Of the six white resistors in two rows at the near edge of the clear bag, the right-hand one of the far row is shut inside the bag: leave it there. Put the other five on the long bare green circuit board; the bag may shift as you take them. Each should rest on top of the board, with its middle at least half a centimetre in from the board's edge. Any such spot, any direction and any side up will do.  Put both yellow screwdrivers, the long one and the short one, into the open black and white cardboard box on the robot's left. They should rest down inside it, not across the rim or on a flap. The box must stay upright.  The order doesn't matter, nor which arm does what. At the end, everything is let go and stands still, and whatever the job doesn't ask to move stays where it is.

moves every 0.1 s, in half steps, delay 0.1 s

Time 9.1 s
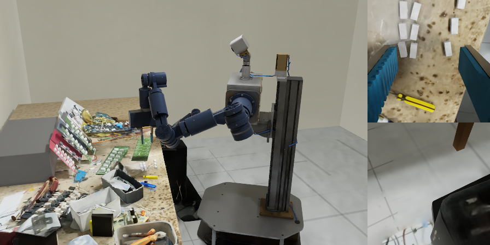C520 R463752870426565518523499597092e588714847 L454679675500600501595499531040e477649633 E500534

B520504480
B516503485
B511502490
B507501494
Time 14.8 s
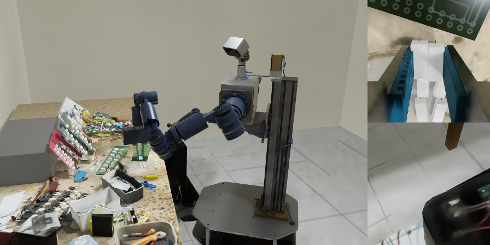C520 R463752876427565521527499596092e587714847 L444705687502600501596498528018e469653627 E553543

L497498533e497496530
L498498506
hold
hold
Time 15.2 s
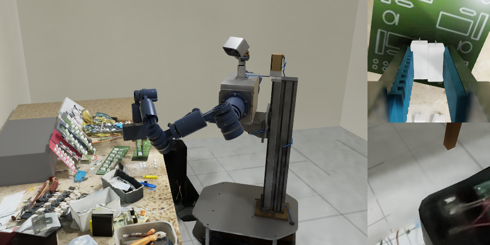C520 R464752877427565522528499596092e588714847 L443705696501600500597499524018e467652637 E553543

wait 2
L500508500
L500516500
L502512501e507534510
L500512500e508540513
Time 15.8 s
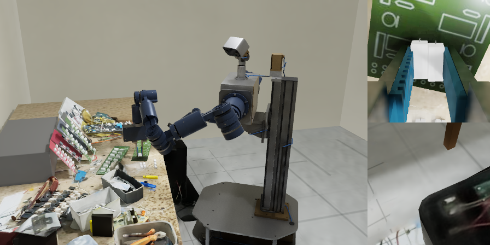C520 R464752877427565522528499596092e588714847 L442706696501600500597499524018e467653637 E553543

L502516501
L502514501
L500508500502500501522
L500502500502500501522e504512501
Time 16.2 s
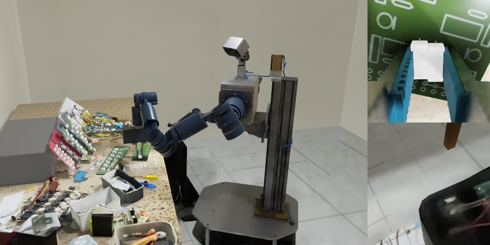C520 R464752877427565522528499596092e588714847 L442709696501600500597499524024e468658639 E553543

L500500500500500500508
hold
hold
hold
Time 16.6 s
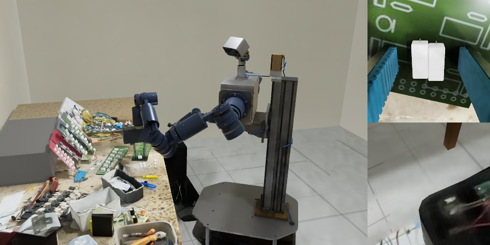C520 R464752877427565522528499596092e588714847 L442709696500600501597499524039e469659639 E553543

L500474500
L500448500
L500466500
L500492500
hold
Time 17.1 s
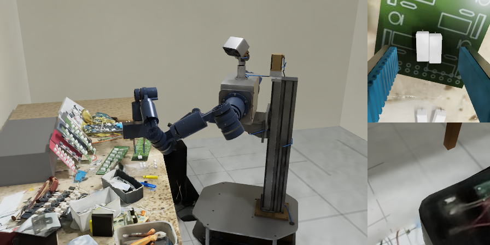C520 R464752877427565522528499596092e588714847 L442702696500600501597500524039e468656639 E553543

hold
L501502486e499500484
L504504448502498501500e503498442
L513506410e511494398
L526508392e518488382
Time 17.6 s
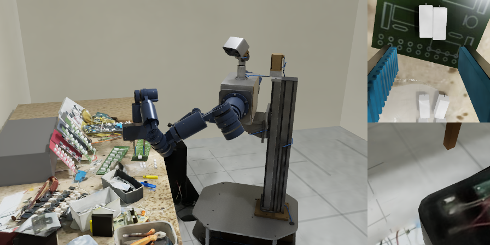C520 R464752877427565522528499596092e588714847 L443703688500600502597500524039e469655632 E553543

L534506401497500498500e524484394
L527504433e517486433
L510502473e509494472
L501500496
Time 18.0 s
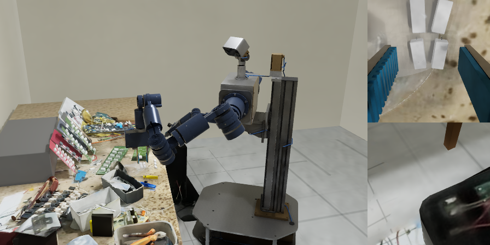C520 R464752876427565522528499596092e588714847 L449704671501600500597499525039e472653613 E553543

hold
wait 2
L501510498
L501520498
L501522498500502500500
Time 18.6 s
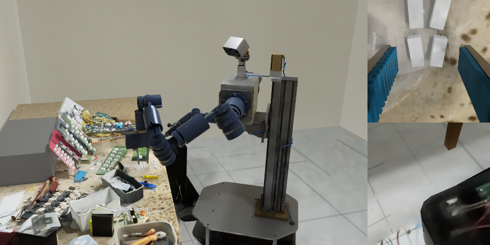C520 R463752876427565522528499596092e588714847 L449705670501600500597499525039e473654612 E553543

L501520498
L500518500e505524504
L500514500e504522505
L500508500500500500468
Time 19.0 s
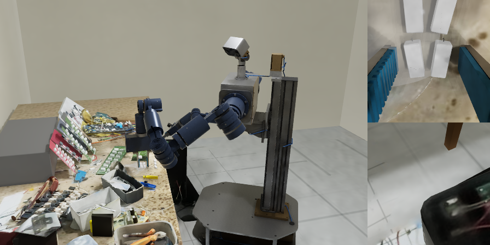C520 R463752876427565522528499596092e588714847 L449710670501600501597499524039e474657611 E553543

L500502500500500500468
L500500500500500500487
L500500500500500500491
L500500500500500500491
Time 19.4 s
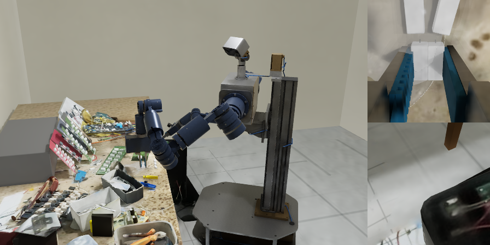C520 R463752876427565522528499596092e588714847 L449710670500600500597499525017e474657612 E553543

L500500500500500500491
L500470500
L500438500
L500460500
L500490500
hold
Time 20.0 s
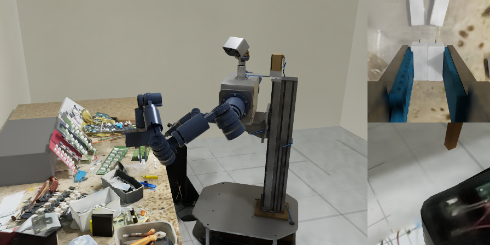C520 R463752876427565522528499596092e588714847 L449702670500600501597499524018e473654613 E553543

hold
L494502515500494500490e495502514
L481506556503480500490e483506552
L471510601504466498490e476506595
L472508629501458498490e474500623
